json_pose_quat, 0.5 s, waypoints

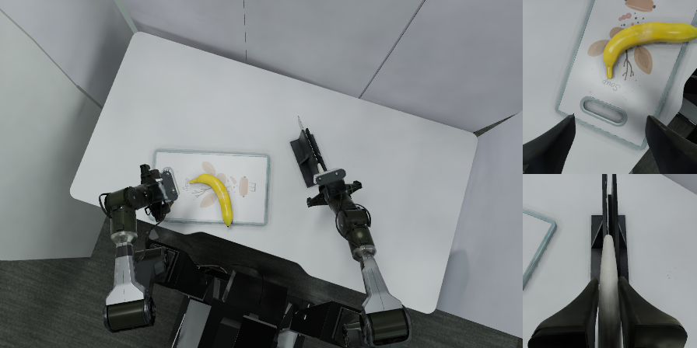R 364 -89 143, 48 35 -81, 62 -78 3, 17. L 195 329 167, 32 -15 -93, -80 -57 -19, 70. Camera 127 20 1437, 15 5 -99, 32 -95 0
{"right": {"position": [0.364, -0.089, 0.143], "rotation": [0.089, -0.896, -0.319, -0.297], "gripper": 0.017}, "left": {"position": [0.195, 0.329, 0.167], "rotation": [0.011, -0.867, 0.465, -0.181], "gripper": 0.070}}

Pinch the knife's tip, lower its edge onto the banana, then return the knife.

{"right": {"position": [0.365, -0.092, 0.137], "rotation": [0.092, -0.895, -0.316, -0.300], "gripper": 0.000}}
